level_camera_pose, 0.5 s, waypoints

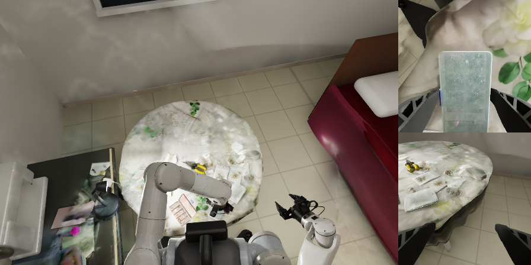R 397 1186 368, -38 57 73, 89 0 46, 82. L 88 1284 362, 0 100 0, -88 0 47, 66. Camera 1309, -1 84 54, 100 1 0
R599796342462557573589500546082 L522821341500600500412500547066

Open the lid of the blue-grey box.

L521819342523597489414525545062
